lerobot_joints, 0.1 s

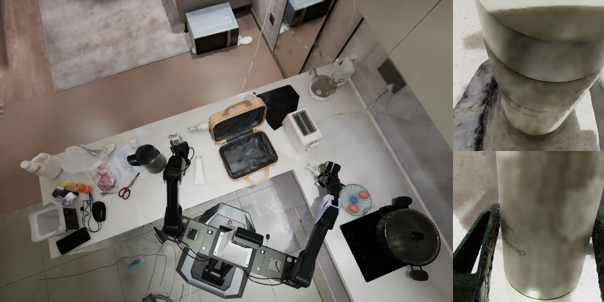R joints 0 149 -128 41 -10 108, 549 -361 31, 34 -16 -93, -87 32 -37, 48. L joints 16 133 -45 -67 22 -14, 462 530 59, 69 58 -43, 65 -76 0, 48. Camera 118 85 1426, 27 10 -96, 34 -94 0
{"right_j1.pos": -0.1, "right_j2.pos": 148.6, "right_j3.pos": -128.5, "right_j4.pos": 41.3, "right_j5.pos": -9.5, "right_j6.pos": 108.5, "right_grip.pos": 47, "left_j1.pos": 16.3, "left_j2.pos": 132.6, "left_j3.pos": -45.5, "left_j4.pos": -66.8, "left_j5.pos": 21.6, "left_j6.pos": -13.8, "left_grip.pos": 47}

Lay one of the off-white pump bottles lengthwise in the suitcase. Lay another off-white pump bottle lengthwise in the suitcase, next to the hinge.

{"right_j1.pos": -0.1, "right_j2.pos": 148.5, "right_j3.pos": -128.1, "right_j4.pos": 41.0, "right_j5.pos": -9.5, "right_j6.pos": 108.5, "right_grip.pos": 4, "left_j1.pos": 16.3, "left_j2.pos": 132.1, "left_j3.pos": -45.8, "left_j4.pos": -66.2, "left_j5.pos": 21.9, "left_j6.pos": -14.1, "left_grip.pos": 2}
